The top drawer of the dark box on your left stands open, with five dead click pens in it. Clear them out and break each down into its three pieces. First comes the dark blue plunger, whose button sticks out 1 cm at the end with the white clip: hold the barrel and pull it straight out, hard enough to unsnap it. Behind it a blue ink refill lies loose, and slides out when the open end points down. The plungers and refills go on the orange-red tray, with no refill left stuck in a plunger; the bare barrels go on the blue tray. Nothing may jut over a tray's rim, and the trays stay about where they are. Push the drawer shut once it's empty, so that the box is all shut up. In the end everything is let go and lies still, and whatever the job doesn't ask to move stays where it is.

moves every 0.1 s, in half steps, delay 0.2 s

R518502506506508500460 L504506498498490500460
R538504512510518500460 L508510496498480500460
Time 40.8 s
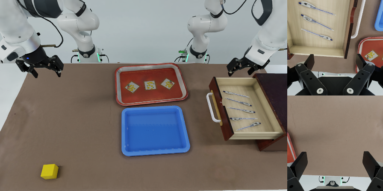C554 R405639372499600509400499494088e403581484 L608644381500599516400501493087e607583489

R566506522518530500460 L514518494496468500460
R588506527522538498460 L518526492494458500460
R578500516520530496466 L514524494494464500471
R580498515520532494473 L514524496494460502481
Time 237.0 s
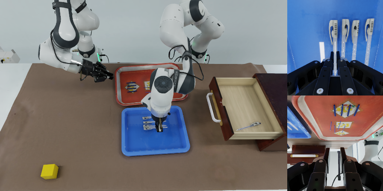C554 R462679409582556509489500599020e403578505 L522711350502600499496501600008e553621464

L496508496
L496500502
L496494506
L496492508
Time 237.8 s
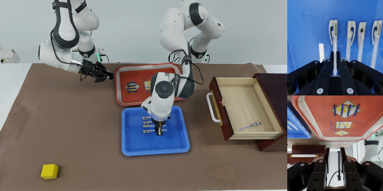C554 R462679409582556509489500599020e403578505 L521715347500600500495500600008e554625461

L502494504
L502494504
L502494504
L502496504500498500514
L502496504500498500509
L502496504500498500509
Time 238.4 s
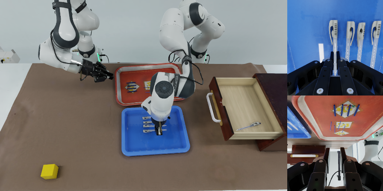C554 R462679409582556509489500599020e403578505 L521715348500600500495500600008e554625461

L502496504
L502496504
L502496504
L502496504
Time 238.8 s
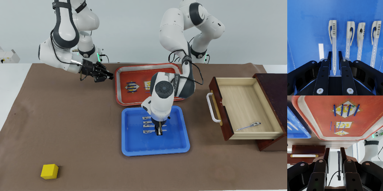C554 R462679409582556509489500599020e403578505 L521715348500600500495500600017e554625461

L502496504
L500496506
L500498506
L500498506
L498498506
L500470506
L500442506
L508416504500494500500
L518402504500488500500
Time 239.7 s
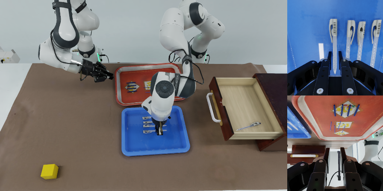C554 R462679409582556509489500599020e403578505 L521714347500600500495500600017e554624461

L526398502500484500500
L524428502500488498500
L538438500500482496500
L552444498500474494500
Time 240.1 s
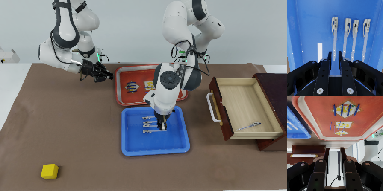C554 R462679409582556509489500599020e403578505 L523701348499600500490500600017e556620462

L558448498500470494500
L570446498500464494507
L578444500500460494507
L566458504500468494507
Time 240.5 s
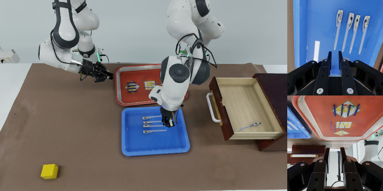C554 R462679409582556509489500599020e403578505 L529691347498600500476499597017e559616463

L570460506500466496500
L576462508500462496500
L564472510502468494500
R504496498 L568466510502466494500
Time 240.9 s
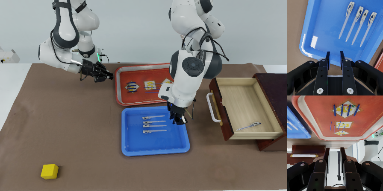C554 R462679409582556509489500599020e403578505 L537684345498600499461500592024e561613463

R508490496 L572462510502462494500
R508490496 L562470508500468494500
R514482492498498500500 L570466508500466496500
R520474488 L576464508502462496500
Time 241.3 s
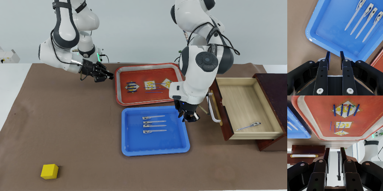C554 R462679410582556509489500599020e403578505 L548677345498600499442499581024e563610464

R520472488 L564470510502468496500e510486508
R522468486498498500500 L568468508502466496500
R524466486500496502500 L574468504502460496500
R520470488 L556478504502468498500
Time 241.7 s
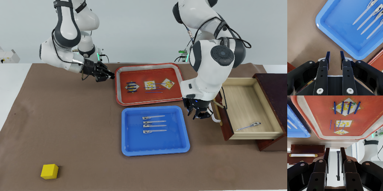C554 R464677409582556510488500599020e403578505 L558671345499600499428500570024e565608465

R520468488 L562478502502466500500
R520468490 L570478498500460500500
R514472492 L560484498500468500500
R516470492500494502500 L568484498500464502500
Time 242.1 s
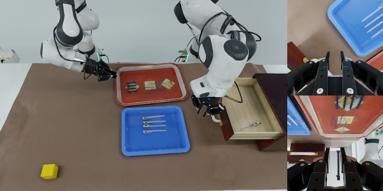C554 R467674408582557511487500599020e403578505 L567666345501600499417501555024e567607464

R520468492498494502500 L574484498502460502500
R516472494500494502500 L558488500502468502500
R518470494500494502500 L566490498502466504500
R518468494500494502500 L574488496500460502500
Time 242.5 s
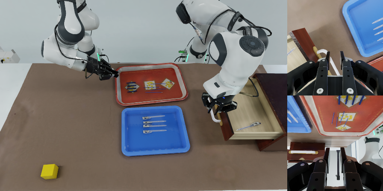C554 R470671407581557511486500599020e404578505 L577663344502600499408502539024e569606464

R514472494500494502500 L558492496500468502500
R516470494502494502500 L568494494500464502500
R518468494502494502500 L574496494502460502500
R516472496502494502500 L562500496502468502500
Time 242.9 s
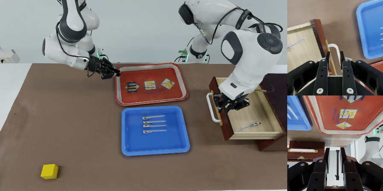C554 R472668406581558511485501599020e404578505 L587660344501600499402501521024e572606462

R518470494502492502500 L572502492502466500500
R518470494502492502500 L578502490500460500500
R514474494502492500500 L564504490500468498500
R516474494502492500500 L574506490500464498500
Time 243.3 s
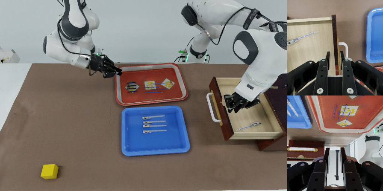C554 R475665405580559512484501599020e404578505 L597659344500600500400500503024e575606460

R518474492502492502500 L582508491502460498500
R516478492502494502500 L568510490502466498500
R520476490502494502500 L578512488502464496500
R520474490504492502500 L586512485502460494500
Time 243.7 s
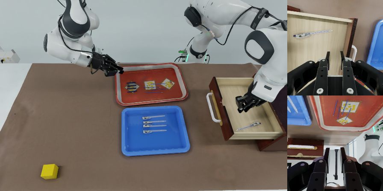C554 R477662404580559513483502599020e404578505 L608658344498600499401498484024e578605459

R516478490504492502500 L572512484502468494500
R518476488504492502500 L552514484504438492500
R522476486502492502500 L530514486506406492500
R524474486502492502500 L516516486506380492500
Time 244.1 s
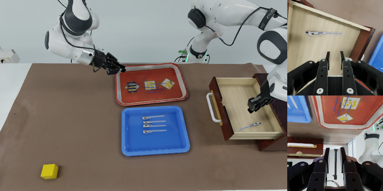C554 R480659404579560514482501598020e405578505 L617658343496600499406496465024e581606456

R526472484504490502500 L514516486506370490500
R528470484504490502500 L516518488506366490500
R528470482504490502500 L518518490506364490500
R528470482504492502500 L516518492506364490500e478550468
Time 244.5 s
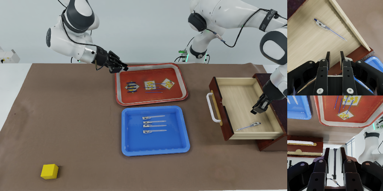C554 R483655403579560515480502598020e405578504 L618658343495600499443496418024e580608454

R526472484504492502500 L516516494508364490500e480550468
R526472484504490502500 L518536492504406490500
R526472484502490502500 L522556488500446488500
R524472484502490504500 L524578486496476488500
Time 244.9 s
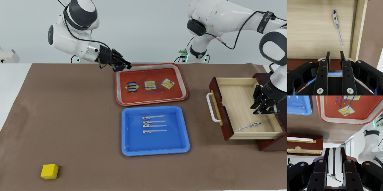C554 R487650401578560516478502598020e406578502 L618658342496600499509499400024e578612452

R522476484502492504500 L526586486492488490500
R518480486504492502500 L526584488492492490500
R512486488504494502500 L524566494494494490500
R506492490504494502500 L524556498494498490500
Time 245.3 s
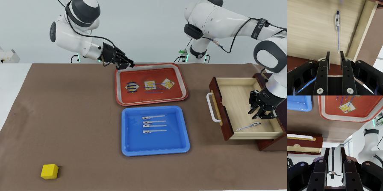C554 R491646400577561518476502597020e406578501 L619665340498600496524497403024e574616451

R502496492504494502500 L524550498494500492500
R500498494504494502500 L526548498496500492500
R500498494504494502500 L526546498496500492500
R500498494504494502500 L526546498498502492500
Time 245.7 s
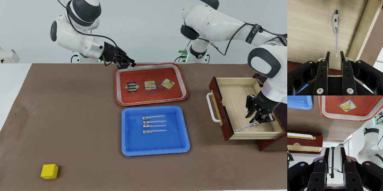C554 R492645399577561518476502597020e407578500 L619671339499600493526494404024e571617452

R500498494 L524546498498502490500
R500498492 L524546498498502490500
R500498492 L522546496496502490500
R500498494 L522540498498502492500
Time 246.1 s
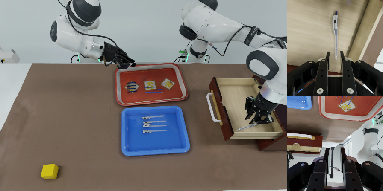C554 R492645400577561519475501597020e407578499 L620674339499600492527492404024e569618452

R500498494 L522536500498502492500
R500498494 L522530500500502492500
R500498494 L520528500500502492500
R500498494 L520526500500502492500
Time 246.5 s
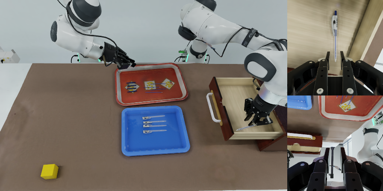C554 R492645399577561519475501597020e407578499 L620676338499600490527491404024e568619452

R500498492 L520526500500502492500
R498500494 L520526500500502492500
R498500496 L520526500500502492500
R496500498 L516524500500502492500
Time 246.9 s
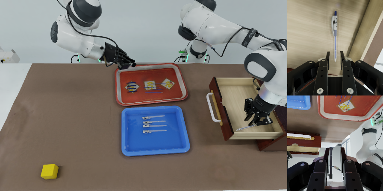C554 R492645399576562521474500596020e407579498 L620676338499600490527491404024e568619453

R496498500 L512518500502502494500
R494496500 L506510500
R494496500 L504502500
R494498500 L504498500
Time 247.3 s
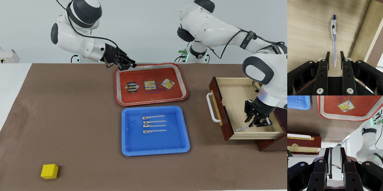C554 R492646399576562521473500596020e407579496 L622679338502600490526490404024e567621452

R494498502 L504496500
R494498502 L502496500
R494498502
R494498502
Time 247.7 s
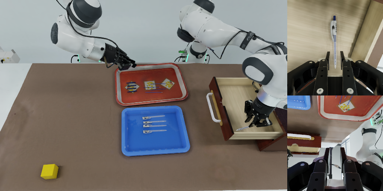C554 R492645399576562521473500596020e407579496 L622680338503600491525490404024e567621452

R494498500
R496498500
hold
hold
hold
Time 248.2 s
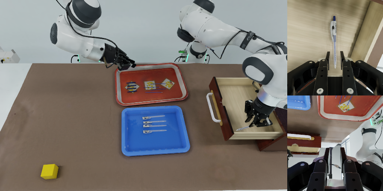C554 R492645398576562521473500596020e407579496 L622679338503600491525490404024e567621452

L500508498
L500516496
L500524496
L500530496
L502532496
L504526496
L506526496
L506524496
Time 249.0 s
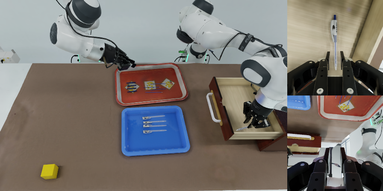C554 R492645398576562521473500596020e407579496 L622682338504600492525491404024e566623451

L504526496
L504526496
L504520496
L504516496
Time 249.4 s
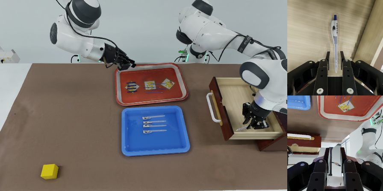C554 R492645398576562521473500596020e407579496 L622685338504600492525491404024e566624451

L504512496
L502510496
L502508498
L500504498
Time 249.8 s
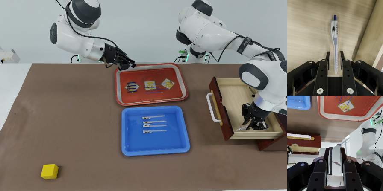C554 R492645398576562521473500596020e407579496 L622686338504600491525491404024e565624451

hold
hold
hold
L500500498498502502476
L500502498498502502476
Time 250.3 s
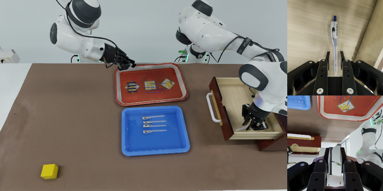C554 R492645398576562521473500596020e407579496 L623687338504600491525491404024e565624451

L500500500498500502476
L498500502500500502491
L498500502500500502491
L498500502500500502491
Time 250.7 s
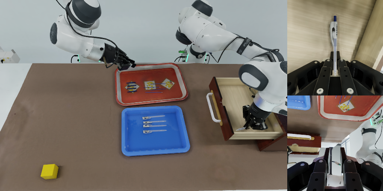C554 R492645399576562521473500596020e407579496 L623687337504599490525490404009e565624451

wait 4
R510500502 L494480508
R522498504 L492458514
R536498504 L490430524
R548496502 L484406534
R548496496 L478410536
R554496490 L478406540506510504491
R558496488498506498500 L480404540508518502491
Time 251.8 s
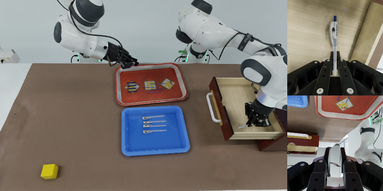C554 R495645401575562523471499596020e408579497 L623680338504599488525488404009e565622452

R550498484500506498500 L486418536510518502491
R558498484500506498500 L488420528512526502491
R564498484502506496500 L490424524514536502491
R574498482502506496500 L494424520514542500491
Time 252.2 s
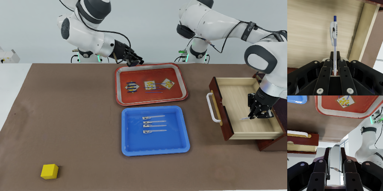C554 R501644402575563522471500596020e408579497 L621669342502599489518489402009e566617455

R580498483502504496500 L500422516516546500491
R584498481502504496500 L502420514516548498491
R584498481502504494500 L502420512516550498491
R584498481502506494500 L502434510512580496491
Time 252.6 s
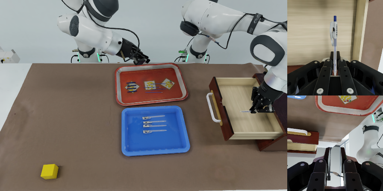C554 R508643403574564522472501596020e410579496 L619661344500600494500494400009e570614455

R584498481504506494500 L502452508508608496491
R584496483504506494500 L502466510504630498491
R584496483504504494500 L502474512504640498491
R582496481504504494500 L502474508502642498491
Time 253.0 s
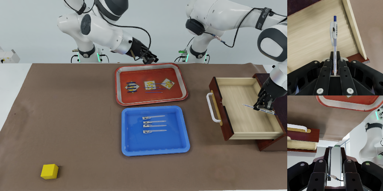C554 R519642404574564521472501596020e412580493 L619655344500600499453499412009e577611453

R582498481504504496500 L502472506500644498491
R582498481502506496500 L504472506500644500491
R582500481502504496500 L504472506500646500491
R582500483 L504472506498646500491
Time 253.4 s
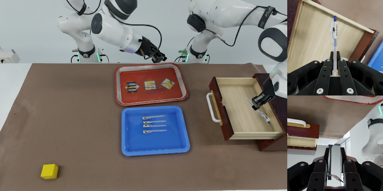C554 R528640405575563522472501596020e415581490 L619655345500600500405500469009e580608455

R580500483 L504470504498646500491
R580502481 L494472528492606502491
R580502481 L484474552486568506491
R574502480 L469480580482542512491
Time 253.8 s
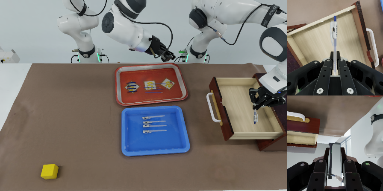C554 R538639405575562522472501596020e418582486 L619655345500600500410500543009e582604458

R570502480 L457488604482534518491
R562502478 L453498612484530522491e523402662
R560502478 L451510616486530524491e533416656
R560502480 L455520612486530524491
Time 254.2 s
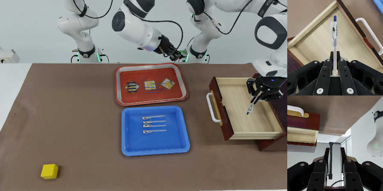C554 R547639406575562522471501596020e421584483 L616651352497600491423504564009e581595471

R558502480 L459522602488528522491
R560504482502506498500 L457522596486528522491
R560504482502506498500 L457518590486526522491
R558506482 L463512584484524516491
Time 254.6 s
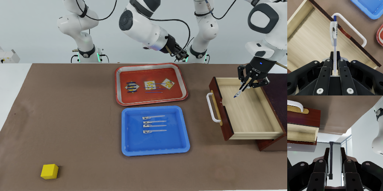C554 R552638406575562522471501596020e423586480 L610651366486598485432501573009e581587490

R556506482 L467508590484522512491
R554508482 L465504598484522512491
R552508482 L463502600486522512491e443518586
R550508482 L463502604488522512491e451520586
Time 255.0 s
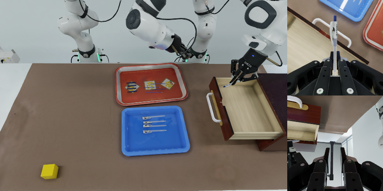C554 R558638407575563522472501596020e426587478 L604654377469593481444498583009e579585500

R548508484 L459502604488524514491
R544508484 L457504600490522516491
R542510484 L459504594490522516491
R538510484 L463504584492518516491
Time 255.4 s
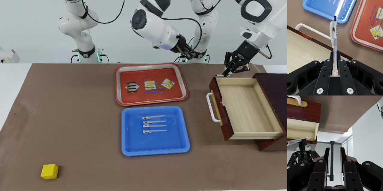C554 R563639408575563522472501596020e428589476 L598655392457588480456500590009e573587512

R534510484 L468502574494516514491
R532510482 L472502562496514510491
R528508482 L476500552496512508491
R524506480502504496500 L478500544498508508491
